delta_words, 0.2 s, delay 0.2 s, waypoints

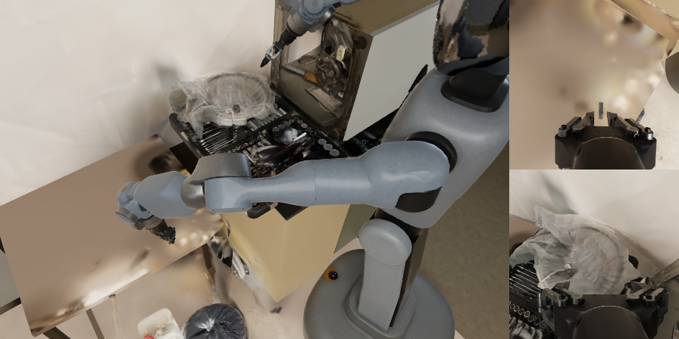R 43 717 1174, -48 84 26, 50 1 87, 103. L -287 1040 609, 8 98 16, 89 0 -46, 23. Camera 941, 0 75 66, 100 1 0

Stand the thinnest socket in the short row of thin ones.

L right 6 up 2 away 7 tipnear 14 tipleft 7 open 1
